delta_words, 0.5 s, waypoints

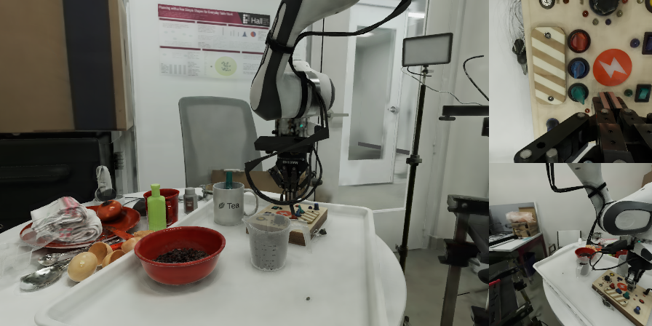R 125 242 773, 2 100 0, -88 2 47, 0. Camera 307, 0 18 98, 100 -1 0

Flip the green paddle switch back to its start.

R right 11 down 6 near 7 tipleft 1 close 1
